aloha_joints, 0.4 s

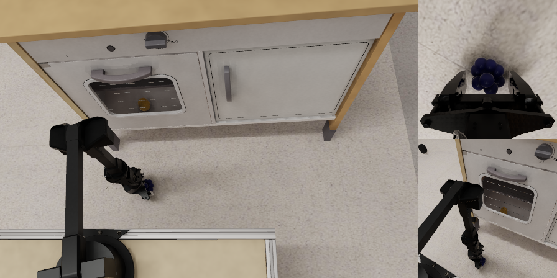R joints 13 94 -4 2 -8 -112, 258 59 30, 13 3 -99, -83 -54 -12, 56. Camera 0 -250 1020, 39 11 -92, 4 -99 -10
[0.233, 1.643, -0.062, 0.036, -0.137, -1.948, 1.00]

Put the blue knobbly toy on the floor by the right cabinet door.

[0.230, 1.684, -0.118, 0.004, -0.105, -1.919, 0.90]
